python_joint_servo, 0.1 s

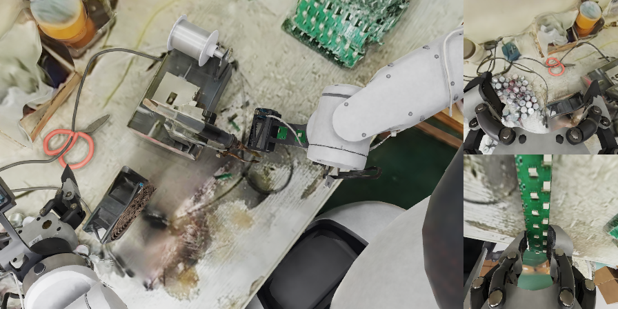R joints -47 -51 8 -113 -55 42 87, 244 -138 40, 7 -11 -99, 55 -82 13, 29. L joints 89 -84 -93 -128 79 -6 -65, 455 252 261, 81 -9 -59, -13 -99 -3, 121. Camera 221 100 1002, 11 -11 -99, -70 -71 0
right.servo_j([-0.815, -0.883, 0.146, -1.967, -0.954, 0.732, 1.527])
right.gripper.move(0.029)
left.servo_j([1.555, -1.462, -1.632, -2.227, 1.376, -0.109, -1.133])
left.gripper.move(0.121)

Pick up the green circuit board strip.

right.servo_j([-0.745, -0.861, 0.117, -1.989, -0.905, 0.531, 1.520])
right.gripper.move(0.000)
